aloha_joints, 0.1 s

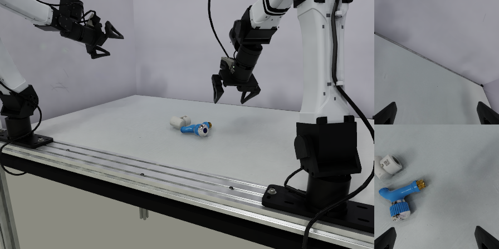R joints 38 103 75 -31 -7 -2, 343 -111 114, 33 40 -85, 68 -73 -8, 88. L joints 5 68 49 0 22 -35, 395 372 269, 91 -30 -30, -4 -77 64, 94. Camera -486 -391 294, 85 44 -29, 46 -89 0
[0.083, 1.193, 0.854, 0.007, 0.383, -0.608, 1.00, 0.668, 1.797, 1.311, -0.540, -0.116, -0.039, 0.93]

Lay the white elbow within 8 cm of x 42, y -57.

[0.083, 1.193, 0.854, 0.007, 0.383, -0.608, 1.00, 0.727, 1.906, 1.483, -0.626, -0.148, -0.163, 0.93]
